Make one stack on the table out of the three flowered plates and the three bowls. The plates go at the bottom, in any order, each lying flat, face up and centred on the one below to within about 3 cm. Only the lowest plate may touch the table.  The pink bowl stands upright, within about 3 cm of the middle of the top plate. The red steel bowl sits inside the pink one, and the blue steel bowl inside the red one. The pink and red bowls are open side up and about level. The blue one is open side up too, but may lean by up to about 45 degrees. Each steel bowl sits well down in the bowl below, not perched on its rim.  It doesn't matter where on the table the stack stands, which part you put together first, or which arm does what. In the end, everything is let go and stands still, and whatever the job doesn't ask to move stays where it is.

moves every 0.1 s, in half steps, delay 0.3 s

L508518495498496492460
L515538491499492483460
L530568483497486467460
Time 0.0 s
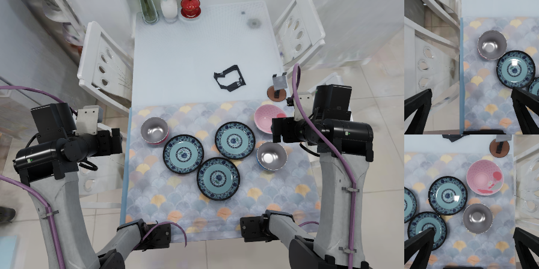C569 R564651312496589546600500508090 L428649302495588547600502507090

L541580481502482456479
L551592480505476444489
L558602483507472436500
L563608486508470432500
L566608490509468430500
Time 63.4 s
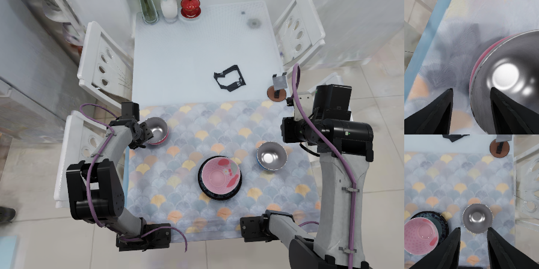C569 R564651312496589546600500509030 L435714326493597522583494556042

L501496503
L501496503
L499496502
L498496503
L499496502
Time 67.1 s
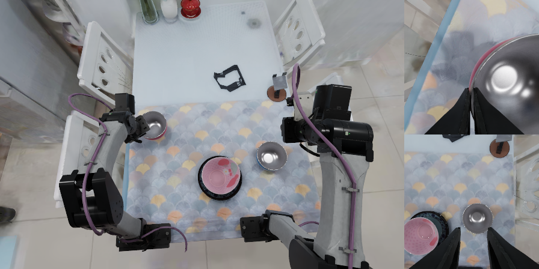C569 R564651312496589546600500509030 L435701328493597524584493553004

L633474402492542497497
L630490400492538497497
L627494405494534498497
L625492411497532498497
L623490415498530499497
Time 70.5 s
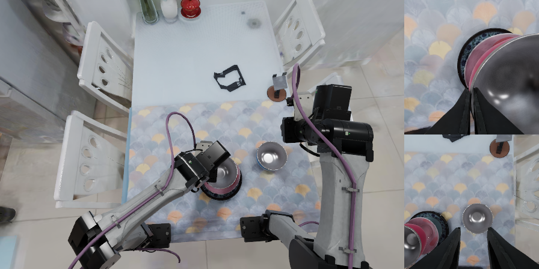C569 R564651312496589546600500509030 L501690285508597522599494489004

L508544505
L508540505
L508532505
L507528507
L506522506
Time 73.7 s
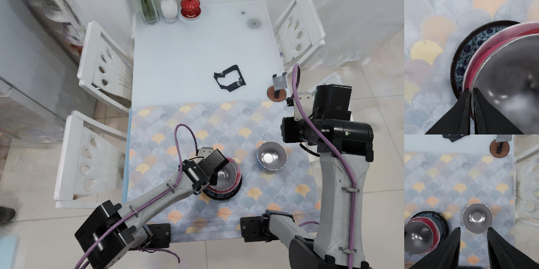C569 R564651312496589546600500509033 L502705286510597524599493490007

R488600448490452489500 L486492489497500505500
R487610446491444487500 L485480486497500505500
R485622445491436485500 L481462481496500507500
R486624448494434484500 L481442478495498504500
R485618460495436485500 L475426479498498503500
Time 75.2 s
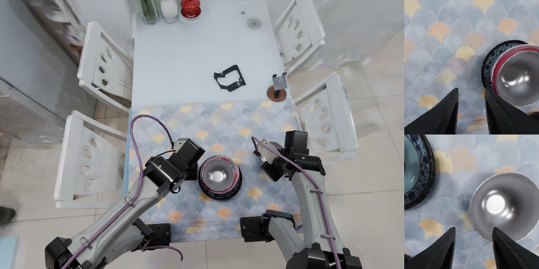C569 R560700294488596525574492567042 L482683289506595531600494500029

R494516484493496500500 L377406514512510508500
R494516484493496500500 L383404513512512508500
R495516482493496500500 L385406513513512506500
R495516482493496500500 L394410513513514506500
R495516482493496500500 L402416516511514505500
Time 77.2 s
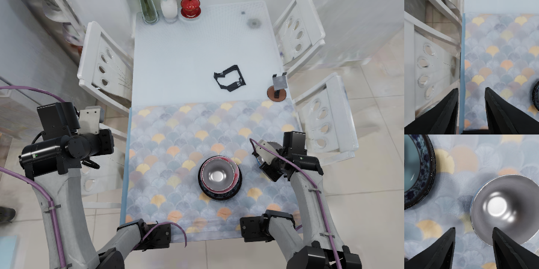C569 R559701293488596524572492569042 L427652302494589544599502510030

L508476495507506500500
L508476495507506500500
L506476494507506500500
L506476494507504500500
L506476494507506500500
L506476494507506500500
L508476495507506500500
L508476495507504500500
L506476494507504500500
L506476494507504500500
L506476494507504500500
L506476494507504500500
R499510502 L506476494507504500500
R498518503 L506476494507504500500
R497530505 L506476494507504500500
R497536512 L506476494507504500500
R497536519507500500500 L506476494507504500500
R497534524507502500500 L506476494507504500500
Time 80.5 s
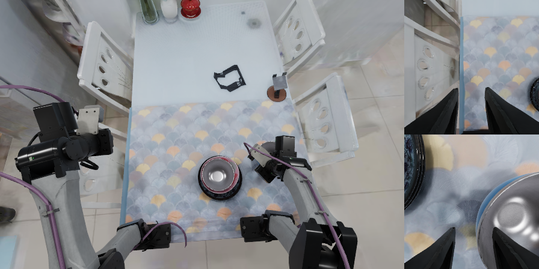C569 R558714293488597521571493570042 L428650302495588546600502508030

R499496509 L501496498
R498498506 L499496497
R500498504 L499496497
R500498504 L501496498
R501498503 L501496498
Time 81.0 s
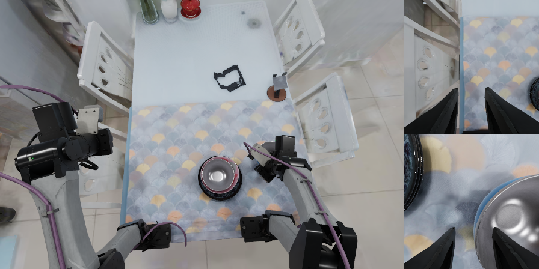C569 R558714294488597522572493569042 L428649302495588546600502508030

R501498503 L499496497
L499496497
L501496498
L501496498
L499496497
L499496497
L501496498
L501496498
L499496497
R501498503502500501460 L499496497
R501498503502500501460 L501496498
R501498503502500501480 L501496498
L499496497
L499496497
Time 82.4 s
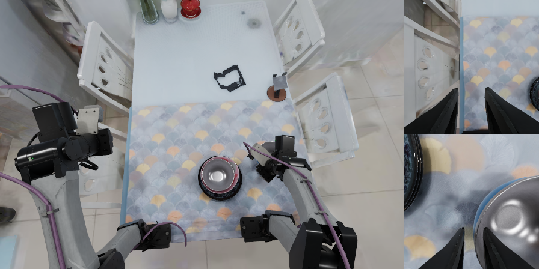C569 R558714295488597523572492569021 L428649302495588546600502508030

L501496498
hold
L499496497
L499496497
L501496498
L501496498
L499496497
L499496497
L499496497
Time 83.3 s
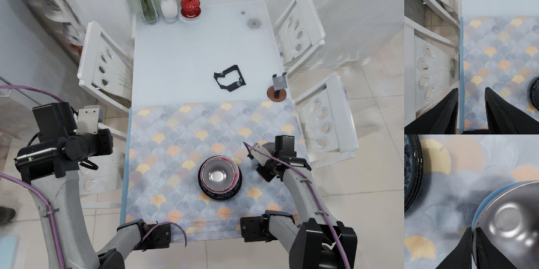C569 R558714295488597523572492569004 L428649302495588546600502508030

L501496498
L501496498
L501496498
L499496497
L501496498
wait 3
R500478500
R500458500
R498418499500488500497
R498390496500476500497
R480372480496456500497
R461370456491442499497
R425392424486434500497
R396412403483428501497
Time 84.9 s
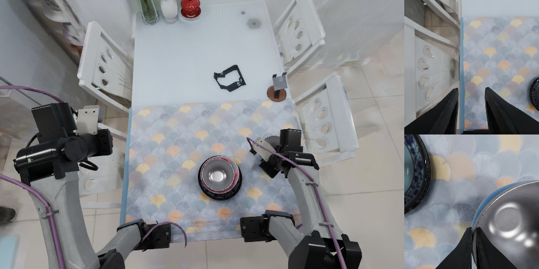C569 R558704298487596526569489572004 L428649302495588547600502508030

R374446385481428500497
R373468384482432498497
R382486392485440498497
R392492405488448497497
R411496427493464496497
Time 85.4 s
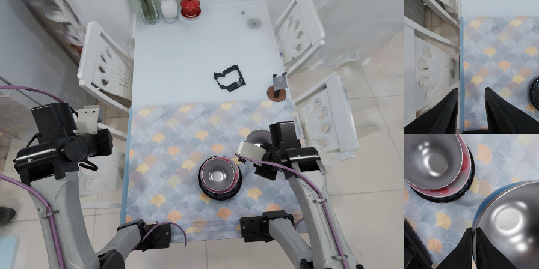C569 R541680289477595520529487595004 L428649302495588547600502508030

R423498442498476496497
R447510464499492494497
R462518481
R482516498502510497497
R493514503500510496497
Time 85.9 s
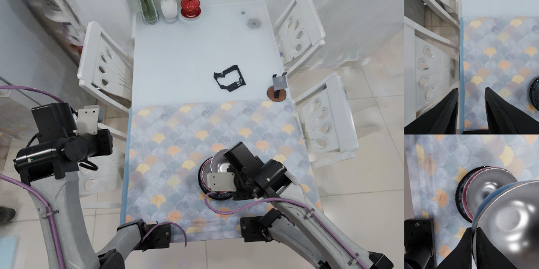C569 R519679270473596504490493599004 L428649302495588547600502508030

R502512504500508496497
R503512502499506494497
R504512500500504493497
R506512502500504493497
R506512502500502493497
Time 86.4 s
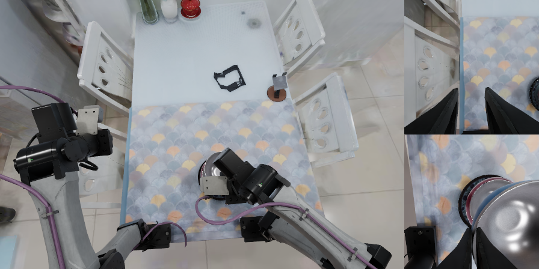C569 R515680269472596505492492599004 L428649302495588547600502508030

R504512500500502493497
R504512500500502493497
R504512500502502494497
R504510500
R506510499
R506510499
R506510499
R504510498
R506510499
R506510499
R506510499
R506510499
R506510499
R504510498
R503508499
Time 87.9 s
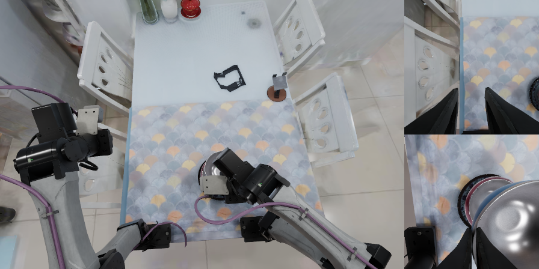C569 R515680269472596506493492599004 L428649302495588547600502508030

R502504501
hold
hold
R494512501
R490522501
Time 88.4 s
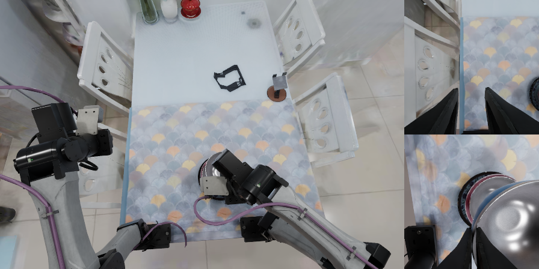C569 R516681269474596506493492599004 L428649302495588547600502508030

R486538500
R482546503
R482550505
R481548507
R485544509
R487540509
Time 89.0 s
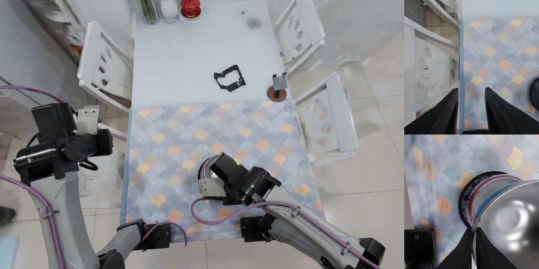C569 R515687268476597505492493599004 L428649302495588547600502508030

R490534508
R491528506
R491522506
R494518506
R496512502
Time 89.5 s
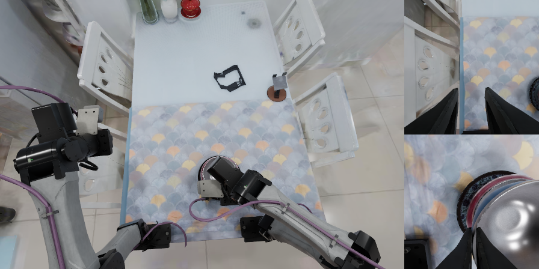C569 R513696269476597505493493599004 L428649302495588547600502508030

R496506502
R497504501
R499504502
R499504502
R499504502
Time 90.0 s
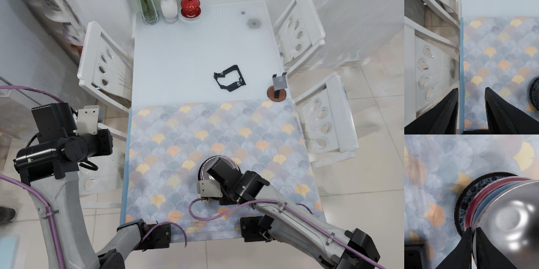C569 R513699269475597506493492599004 L428649302495588547600502508030

R499504502
R499504502
R499504502
R499504502
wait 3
R501504498
R502502497
R502502497
R502502497498500499527
R502502497498500499527
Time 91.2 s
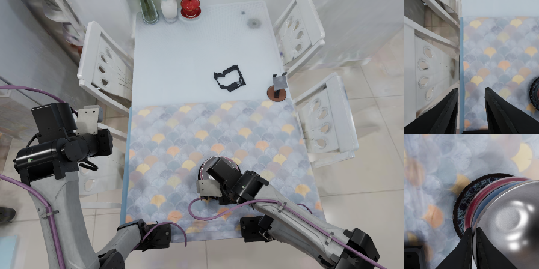C569 R512699270474596507493491599004 L428649302495588547600502508030

R503502495497500498519
R504498493
R504498493
R504498493
R504496493
R504496493
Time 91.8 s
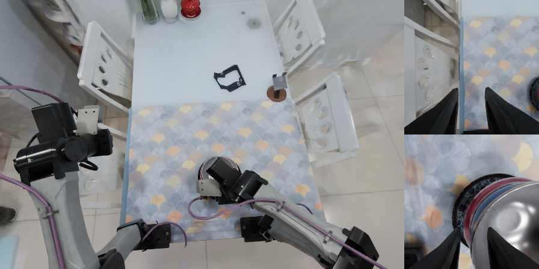C569 R512699270474596507493491599030 L428649302495588547600502508030

R509486494
R511474493
R515454491
R517436492
R522426495500510504500
R528428497500520504500
R546426506498536506500
R559422519498548506500
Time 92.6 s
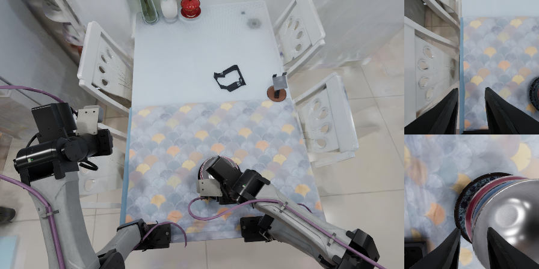C569 R513696270475597506493492599030 L428649302495588547600502508030

R575422536499560509500
R581424544499564509500
R584430546499566509500
R581432544498564511500
R576432544499562513500
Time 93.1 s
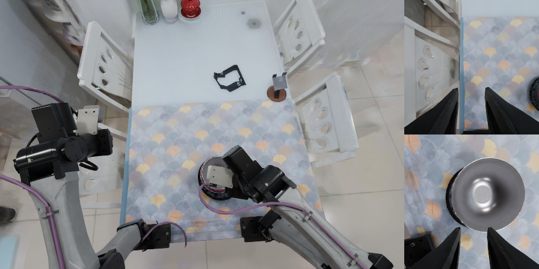C569 R521682277472595517521489597030 L428649302495588547600502508030

R574434544499562516500
R570436547499562516500
R567436547499562516500
R557442541500554514500
R547448534500546514500
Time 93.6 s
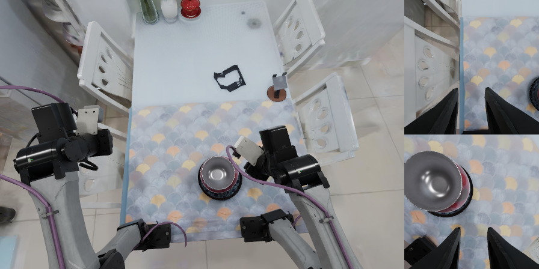C569 R539670291479592532563488577030 L428649302495588547600502508030

R525464513500530512500
R510476499499516509500
R498484489497506508500
R495484490498502506500
R495484490500502507500
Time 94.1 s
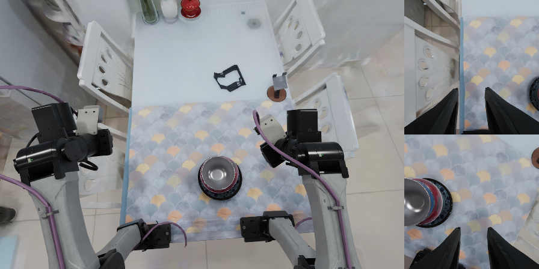C569 R550663300485591539584491553030 L428649302495588547600502508030

R495482492
R495484492
R495484492
R495482492
R496482491
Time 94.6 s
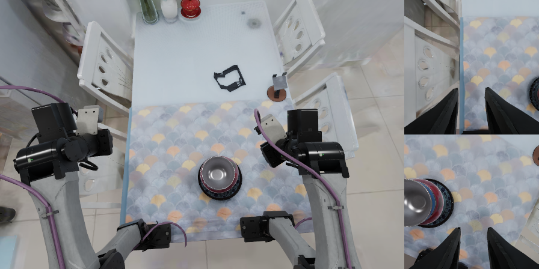C569 R550663300484591538585493552030 L428649302495588547600502508030

R498482492
R498484492
R498484492
R495484492
R495484492
R495484492
R496484491
R496484491
R497484493
R497484493
R497484493
R497486493
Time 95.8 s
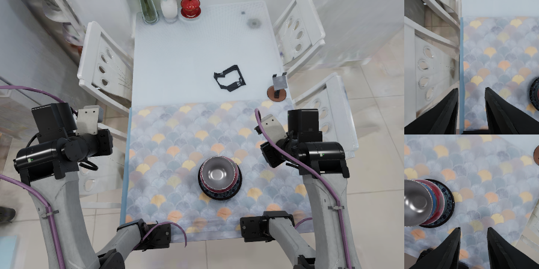C569 R550663300484591538585494552030 L428649302495588547600502508030

R497486493
R499486494
R499488494
R499492494
R499492494
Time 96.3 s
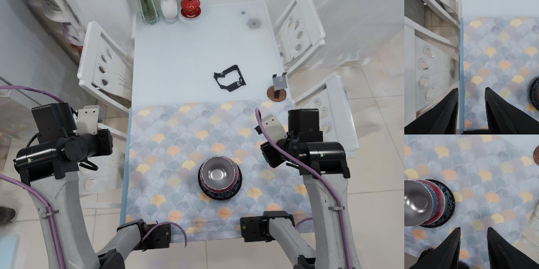C569 R550662300483591538585494552030 L428649302495588547600502508030

R499492494
R500492496
R499492494
R500492496
R499492497
R499492497
R499490497
R499490497
R499492497
R499492497
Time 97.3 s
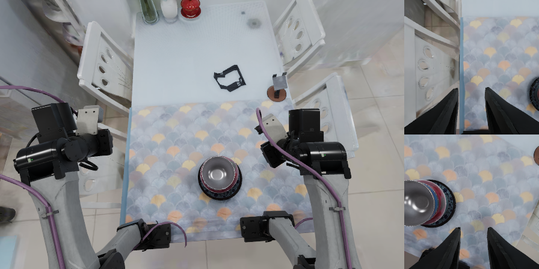C569 R549662300483591538585494552030 L428649302495588547600502508030

done
